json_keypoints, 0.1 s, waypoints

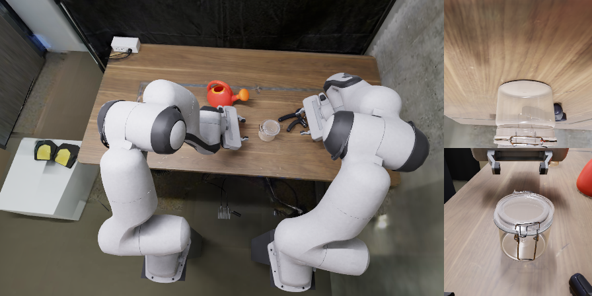R 521 -293 99, -12 76 -64, 99 15 -1, 78. L 482 -42 88, 14 -89 -42, 99 16 -1, 78. Camera -35 25 1100, 38 2 -92, 6 -100 0
{"right": {"points": [535.1, -383.9, 176.1, 472.2, -300.8, 99.1, 569.1, -285.8, 98.5]}, "left": {"points": [465.4, 65.4, 138.8, 530.7, -34.1, 87.3, 434.0, -49.9, 88.4]}}

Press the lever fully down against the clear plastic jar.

{"done": true}
